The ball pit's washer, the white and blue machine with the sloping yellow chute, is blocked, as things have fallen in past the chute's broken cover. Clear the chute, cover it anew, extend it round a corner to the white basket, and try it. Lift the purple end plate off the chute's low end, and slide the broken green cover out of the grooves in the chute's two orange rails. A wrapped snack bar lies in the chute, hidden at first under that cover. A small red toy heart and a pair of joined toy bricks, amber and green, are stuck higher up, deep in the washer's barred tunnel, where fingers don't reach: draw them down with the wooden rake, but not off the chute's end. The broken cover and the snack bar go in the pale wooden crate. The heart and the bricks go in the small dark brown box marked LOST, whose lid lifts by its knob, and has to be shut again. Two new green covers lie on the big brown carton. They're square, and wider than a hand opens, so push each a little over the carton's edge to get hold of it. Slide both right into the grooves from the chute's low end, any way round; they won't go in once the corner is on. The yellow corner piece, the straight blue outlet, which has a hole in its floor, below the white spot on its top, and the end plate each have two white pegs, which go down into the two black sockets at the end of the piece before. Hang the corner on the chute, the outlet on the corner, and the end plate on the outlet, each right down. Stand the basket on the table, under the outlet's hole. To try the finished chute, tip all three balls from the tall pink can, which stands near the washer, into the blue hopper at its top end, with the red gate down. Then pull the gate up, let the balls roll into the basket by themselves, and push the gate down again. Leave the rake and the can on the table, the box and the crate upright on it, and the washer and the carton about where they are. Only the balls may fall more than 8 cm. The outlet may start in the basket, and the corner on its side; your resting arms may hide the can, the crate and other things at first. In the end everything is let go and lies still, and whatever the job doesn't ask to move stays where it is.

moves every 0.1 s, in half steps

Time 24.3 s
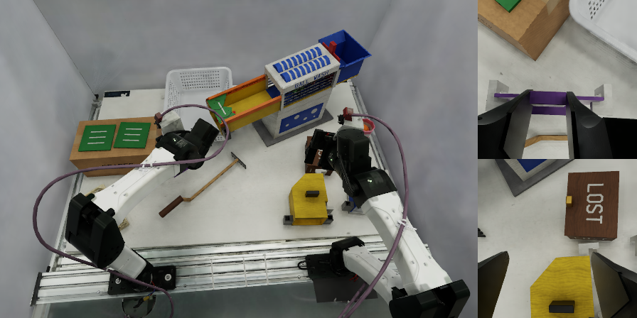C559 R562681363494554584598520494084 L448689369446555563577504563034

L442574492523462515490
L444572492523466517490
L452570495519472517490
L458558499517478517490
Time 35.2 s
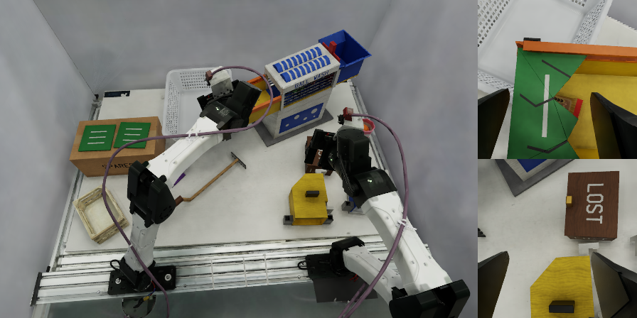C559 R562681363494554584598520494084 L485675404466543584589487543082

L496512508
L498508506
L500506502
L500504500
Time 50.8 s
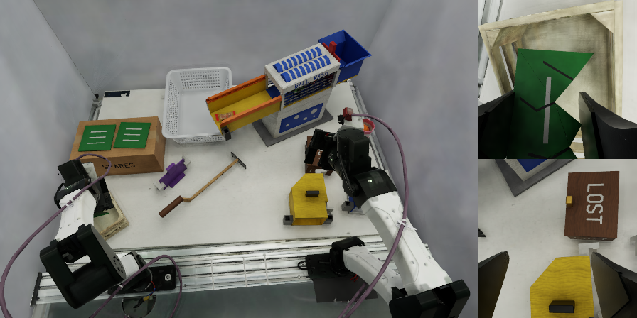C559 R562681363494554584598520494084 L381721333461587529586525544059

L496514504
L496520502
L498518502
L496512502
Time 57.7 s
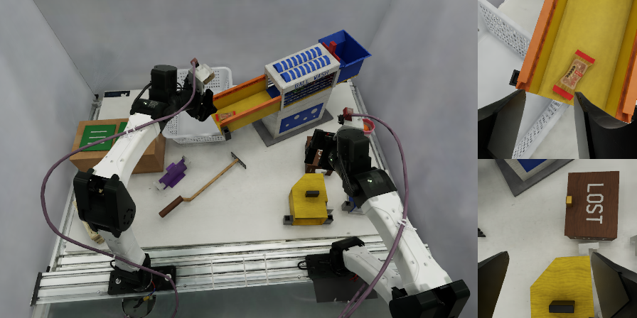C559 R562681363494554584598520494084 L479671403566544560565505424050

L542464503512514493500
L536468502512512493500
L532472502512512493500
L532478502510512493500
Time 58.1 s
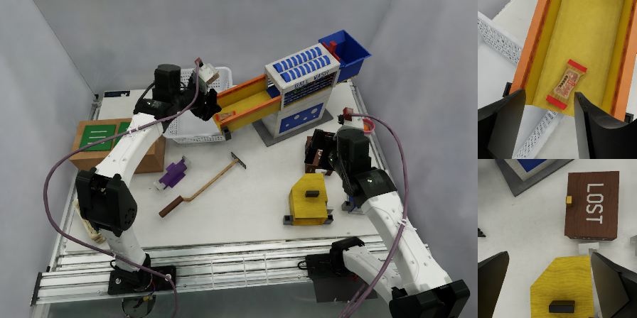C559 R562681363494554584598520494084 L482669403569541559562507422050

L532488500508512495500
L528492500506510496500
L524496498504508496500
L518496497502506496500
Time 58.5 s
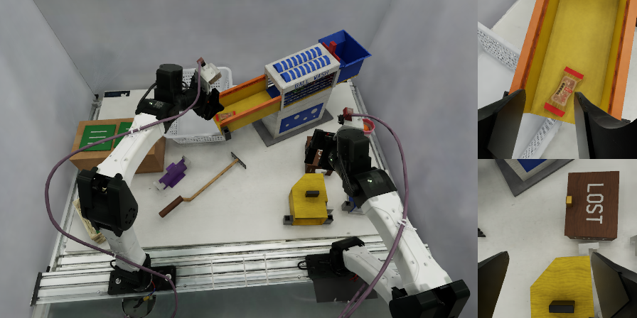C559 R562681363494554584598520494084 L484668403571539559561508421050

L514496499502506496500
L514498497500506498500
L514500497500506498500
L514500497500506498500
L512500497
L514498497
L514498497
L514498497
L514498497
L512498497
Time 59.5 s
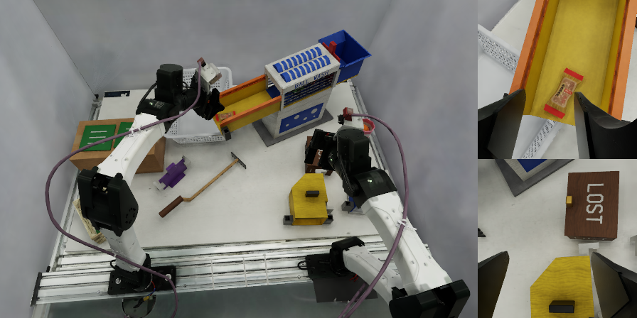C559 R562681363494554584598520494084 L485669404572539558560508421050

L512496497
L508494497
L506492498
L506492498
L506492498
L504492498
L504492500
L504492500
L504492500
L504492500
L504492500
L504492500
L504492500
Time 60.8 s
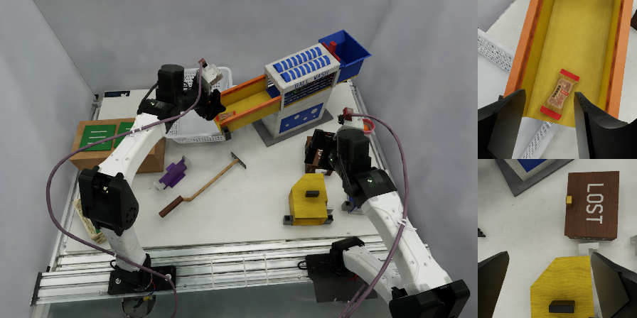C559 R562681363494554584598520494084 L486669403573539557559508420050

L510500505496506496492
L516506507493512492492
L519520509491514491494
L520530505489516491500
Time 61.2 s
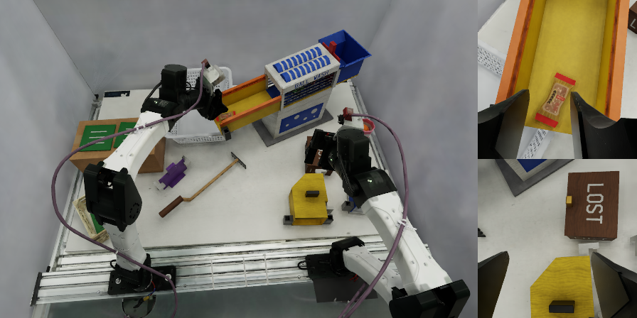C559 R562681363494554584598520494084 L489673404576539551555504416042

L514532501493510492500
L506528502496506494500
L500528502
L496536502
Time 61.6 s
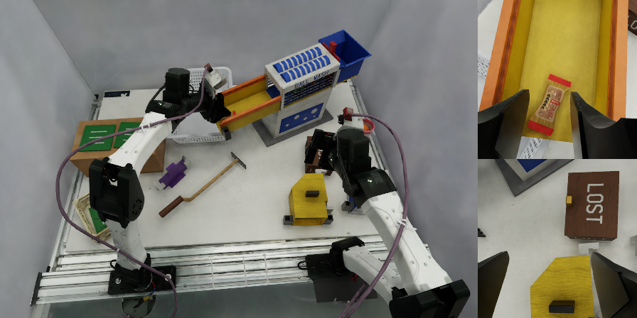C559 R562681363494554584598520494084 L490677404579538548551501414042

L494534500
L494528502
L494524502
L494520502
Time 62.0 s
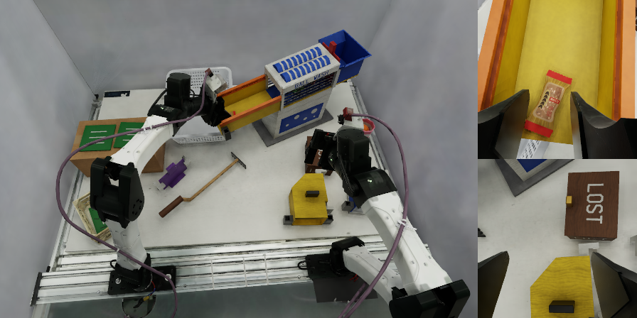C559 R562681363494554584598520494084 L491681404579538548551501414042

L494522502
L494524502
L494524500
L492528499
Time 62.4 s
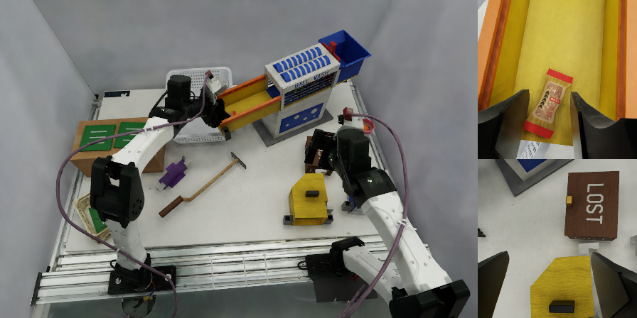C559 R562681363494554584598520494084 L491683404579537548551502414042

L492528499
L492522499
L492520499
L492516499
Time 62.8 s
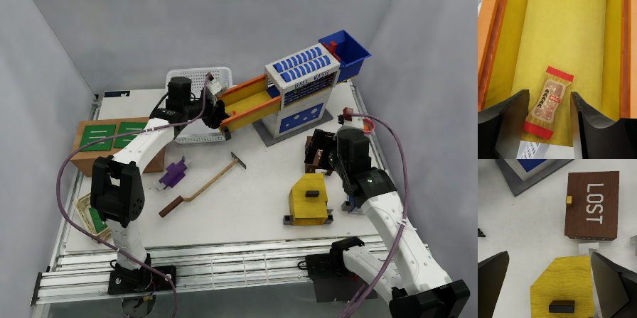C559 R562681363494554584598520494084 L491684404580537548551502414042

L492514499
L492514497
L492516497
L492516497
L492516497
L492516497
L492516497494498500500
L492514497
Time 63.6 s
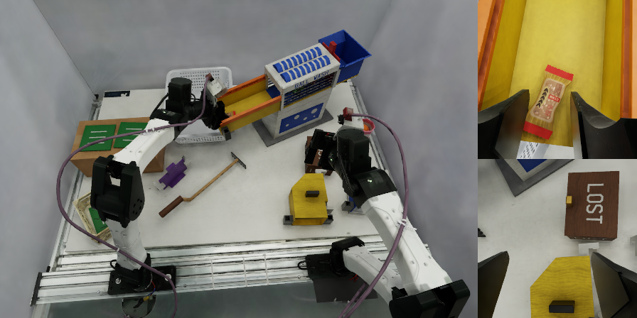C559 R562681363494554584598520494084 L491685404580538548551501414042

L492508499
L494502502
L494502502
L494502502
L492502501
L494502502
L494502502
L494504502
L494502502
L494502502
L494502502
L494502502
L494502502
L494502502
L494502502500498500494
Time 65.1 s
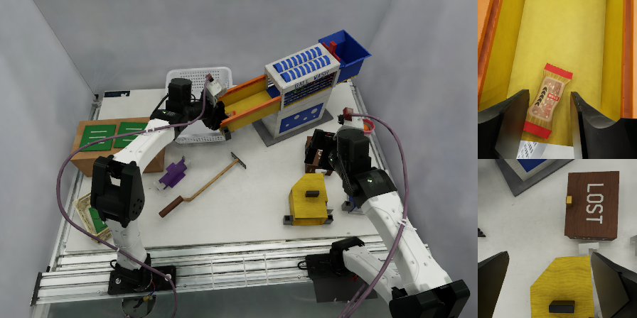C559 R562681363494554584598520494084 L491685404579538547551500414042

L494502502500498500494
L496504502500500500488
L498500500500500500488
L498500500500500500488
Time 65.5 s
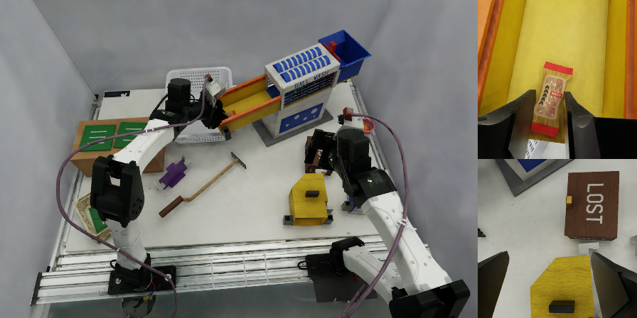C559 R562681363494554584598520494084 L490686404579538548551500414028

L500500500500500500488
L500500500500500500488
L500500500500500500488
L498500500500500500488
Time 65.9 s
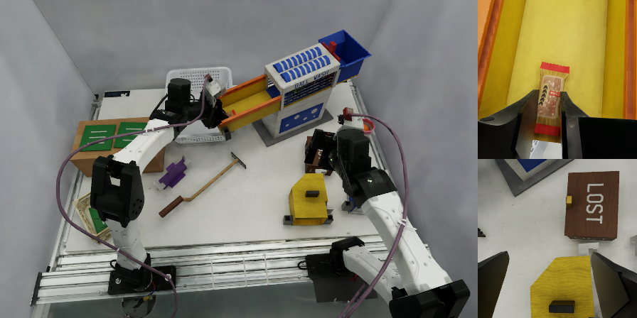C559 R562681363494554584598520494084 L490686404580538547551500414022

L498500500500500500494
L498500502500500500494
L498500502500500500494
L498486500500498500504
L498470500
L498450500
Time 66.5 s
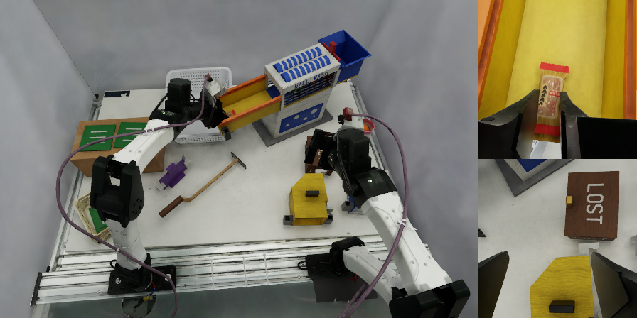C559 R562681363494554584598520494084 L490686404580538547551499414021

L498430500
L498404500
L498390498
L475404488494490502500
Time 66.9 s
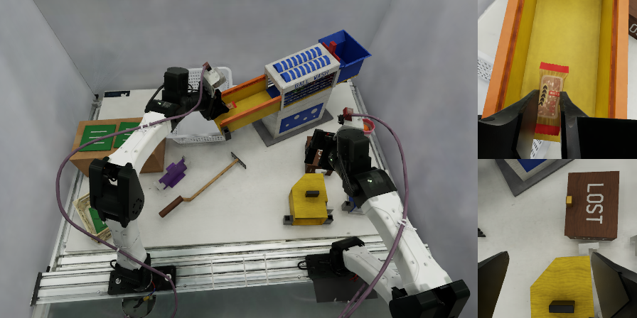C559 R562681363494554584598520494084 L490674405580536548551501414021

L453422481486482503500
L426460471476470504500
L404474464472460506500
L418466465482464505500
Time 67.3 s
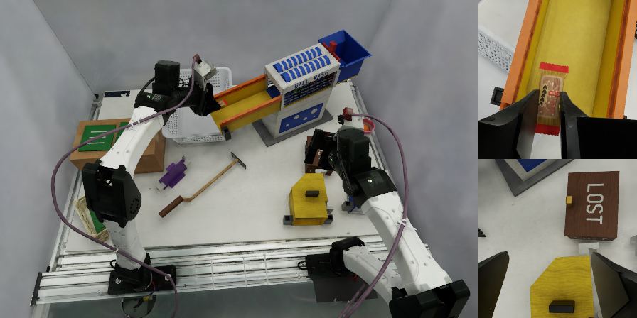C559 R562681363494554584598520494084 L482671404574544551560491421021

L417464457484462505500
L417474453484460505500
L429486457484464505500
L419494457482460507500
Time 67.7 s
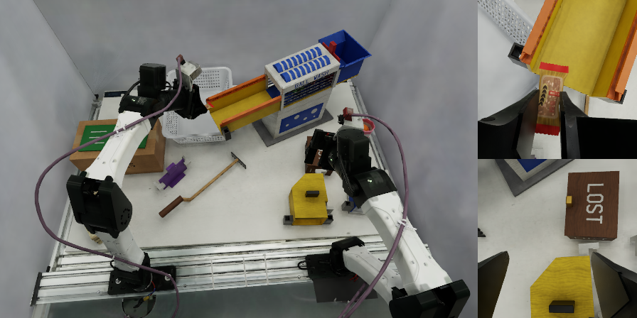C559 R562681363494554584598520494084 L472670399565549558572485432021

L415494455482458507500
L425494455486464505500
L419494449486460505500
L419494447486458505500
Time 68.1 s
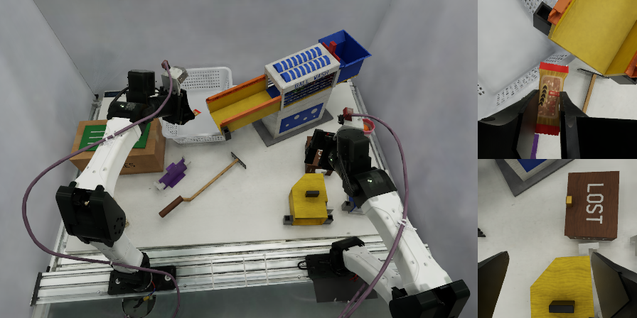C559 R562681363494554584598520494084 L462672394555555562581481444021

L427494451488462505500
L423498447488460505500
L419504445486458505500
L427506445486462505500
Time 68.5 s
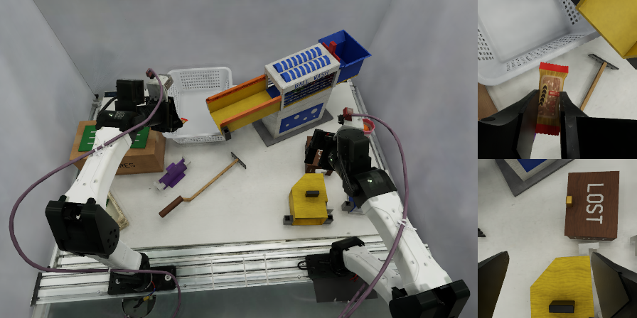C559 R562681363494554584598520494084 L451675387543562566590477463021

L423506443488460503500
L424506441488458503500
L430508441490462503500
L428508441490458503500
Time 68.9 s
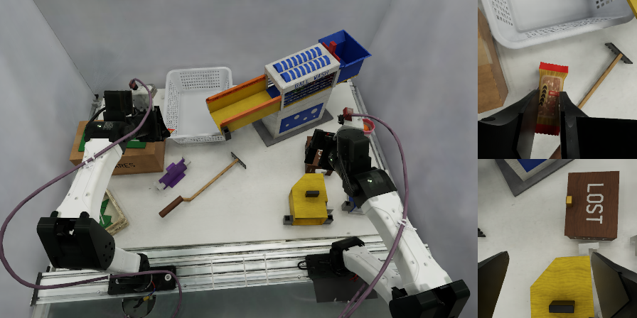C559 R562681363494554584598520494084 L442679380531567567595475481021

L426510441490458503500
L431512446490460503500
L425512445492458503500
L423514445492456503500
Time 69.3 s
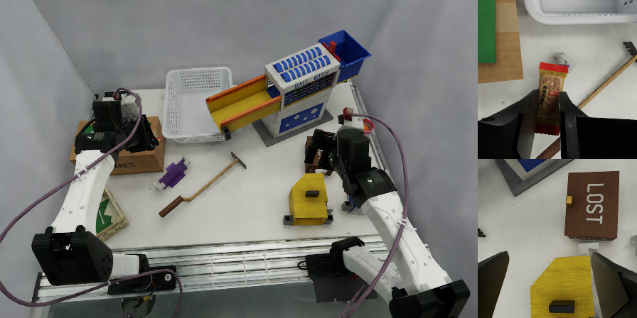C559 R562681363494554584598520494084 L432682373520571568596473499021

L433512450494460504500
L427512449494458504500
L423512449496456504500
L431512456496460506500
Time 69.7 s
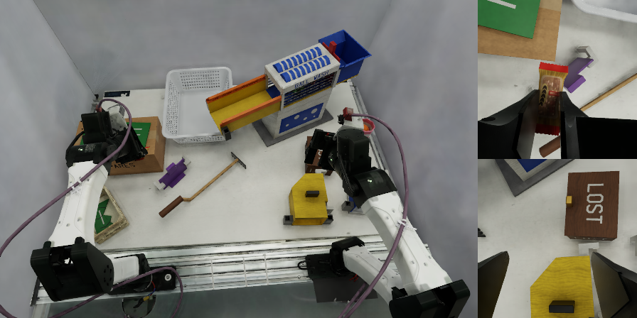C559 R562681363494554584598520494084 L423686367508573568594472519021

L425512451496456506500
L425510451496456508500
L433510456496460506500
L427510451497458508500
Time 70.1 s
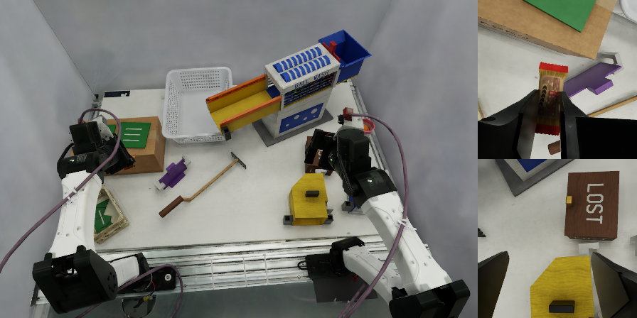C559 R562681363494554584598520494084 L413689361495575566589473537021

L425510447497456508500
L435510452497460508500
L429508449497458510500
L429508445497456510500
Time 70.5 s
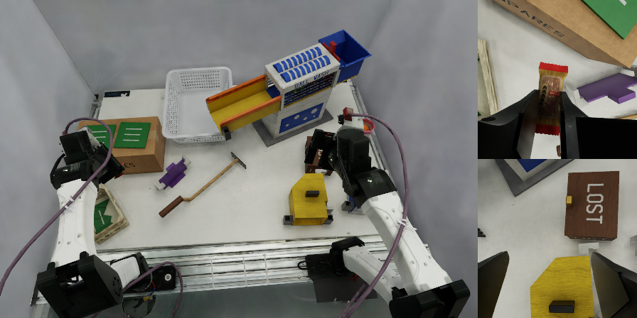C559 R562681363494554584598520494084 L404692355484577562581474553021

L437508450495460510500
L433510444497456512500
L432510442497456512500
L441512444495460512500
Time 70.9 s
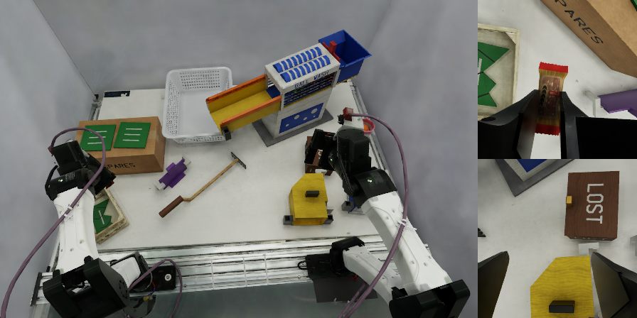C559 R562681363494554584598520494084 L396696347472578555569477568021

L436512442497458512500
L441512444497460514500
L443516444497460512500
L449514449497464514500
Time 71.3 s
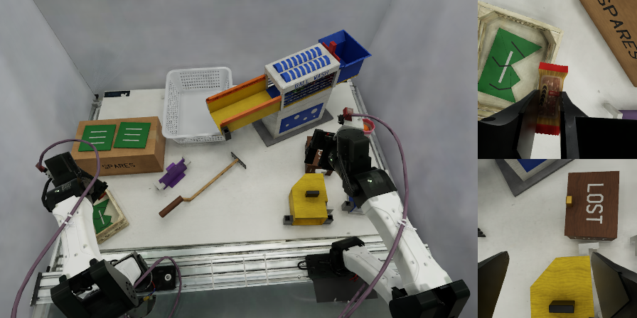C559 R562681363494554584598520494084 L389701340462580547557479580021

L456508461499470514500
L462506466499474514500
L466504470499478512500
L468498474499480512500
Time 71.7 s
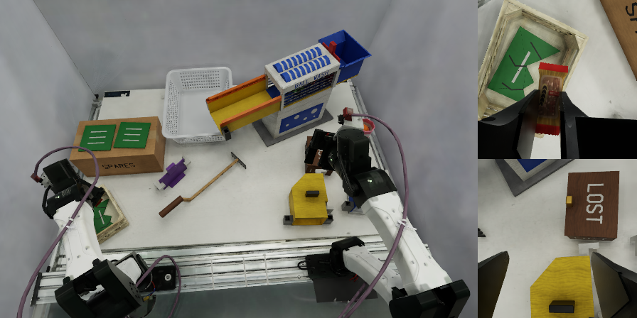C559 R562681363494554584598520494084 L386704336457580542549481585021

L471500478499484512500
L475500480499486512500
L479504483499488512500
L479504483499488512500
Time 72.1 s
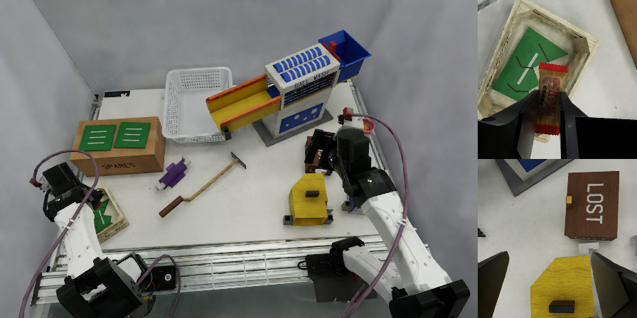C559 R562681363494554584598520494084 L385707334456580540545481587021

L479500485501488512500
L481492487501490512500
L481488489501492512500
L483484491501492514500
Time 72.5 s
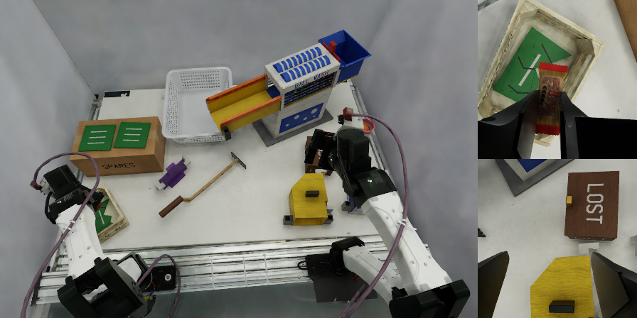C559 R562681363494554584598520494084 L384708334455580540544481588020

L483486491499492512500
L485488489499494512500
L487488489499494512500
L487488489499494510500
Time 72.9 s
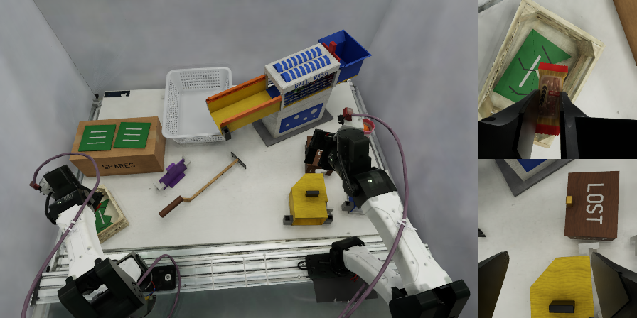C559 R562681363494554584598520494084 L384708334454579540544481588020

L487488489499494510500
L487488491497494510500
L487488491497494510500
L487486491497494510500
L487488491497494510500
L487488491497494510500
L487488491497494510500
L487488491497494510500
L487486491497494510500
L489488491499496510500
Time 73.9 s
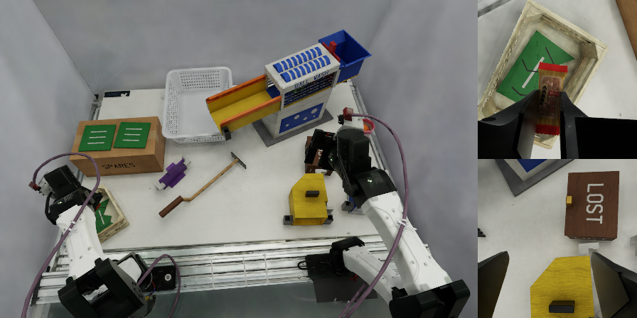C559 R562681363494554584598520494084 L383708333452579538543483589020

L492488496499496508500
L494488498502498506500
L496492498
L496492498
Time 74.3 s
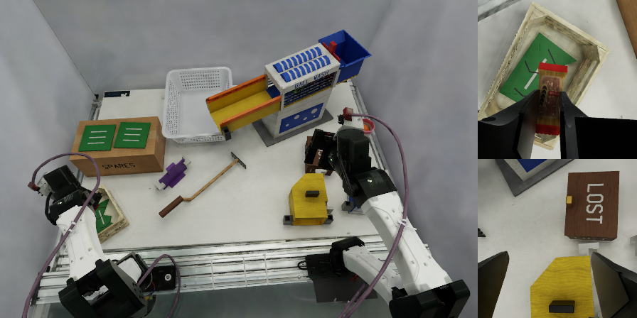C559 R562681363494554584598520494084 L383707333451578538542483589020

L496492498
L496492498
L496492500
L496492500
L496492500
L496494498
L496494498
L496510500
L496526500
L498542500
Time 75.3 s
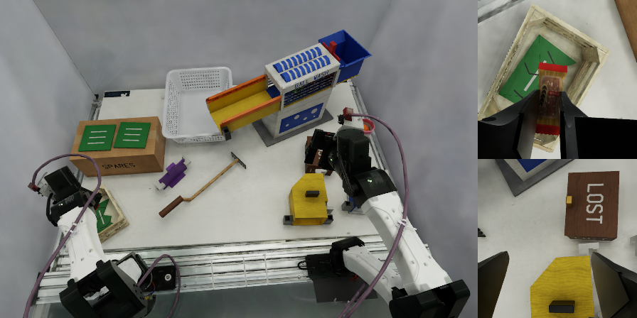C559 R562681363494554584598520494084 L383709332450578539542483589020

L498552498
L496552502
L494550506
L494536506
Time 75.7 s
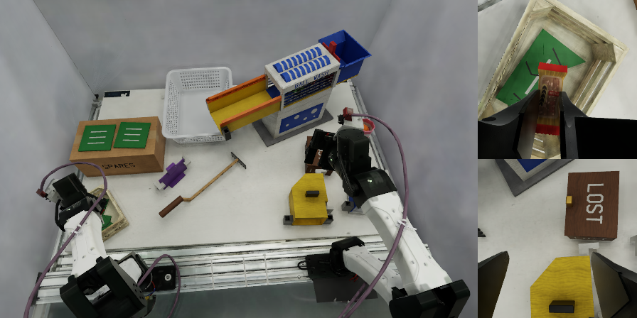C559 R562681363494554584598520494084 L383716332450578538542483589020

L492532507
L494526506
L494528506
L498530502
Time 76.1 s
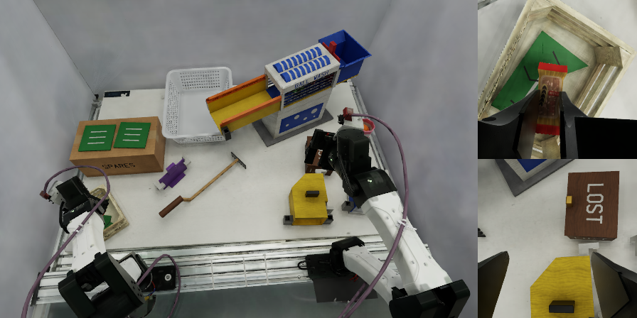C559 R562681363494554584598520494084 L383720332450577539542483589020

L496522502
L498522500
L498522500
L498528498
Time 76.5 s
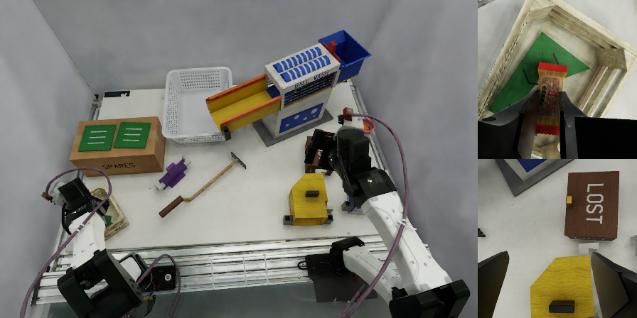C559 R562681363494554584598520494084 L382722333449577539542482589020

L500526498
L498520500
L498512500
L498508500
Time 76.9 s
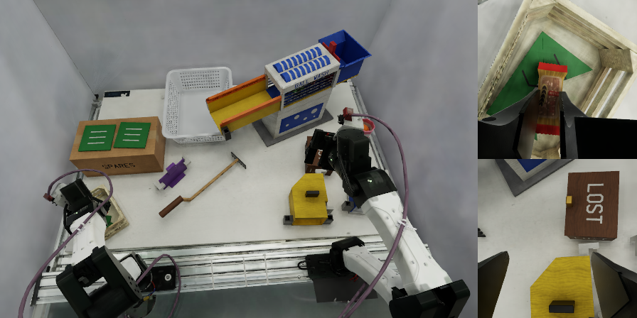C559 R562681363494554584598520494084 L382724333449577539542482589020

L500508498
L500510496
L500510496
L500510496
L500510496
L500510496
L502510496
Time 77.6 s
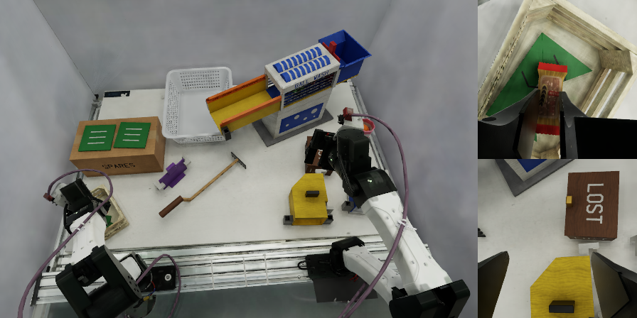C559 R562681363494554584598520494084 L382724333449577539542482589020

L502508496
L500504498
hold
hold
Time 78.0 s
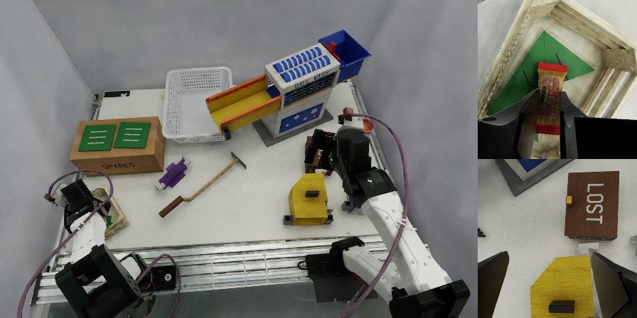C559 R562681363494554584598520494084 L382725332449577539542483589020

L500500500498500500515
L500500500498500500515
L500476500500500500513
L502452500
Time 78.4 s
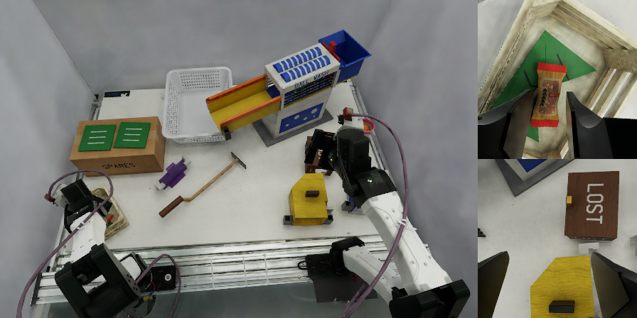C559 R562681363494554584598520494084 L382725332450578538542484589034

R490500501498492498500 L502422500
R478500501496484494500 L500394504
R464500502495472490500 L502382506502504502500
R454496503493464488500 L512390503500508502500
